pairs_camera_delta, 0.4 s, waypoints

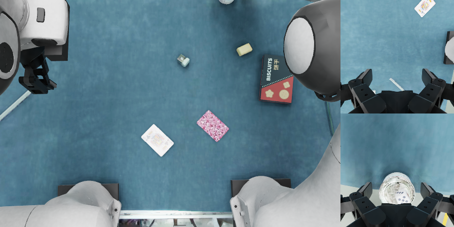R 186 -385 916, -2 18 98, -100 9 -3, 85. L -236 -100 571, -1 17 98, 2 98 -17, 85. Camera 868, 2 -16 -99

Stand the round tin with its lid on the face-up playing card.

R: position x=-1 y=-5 z=+0 rotation rx=+1.7 ry=-0.5 rz=+0.1
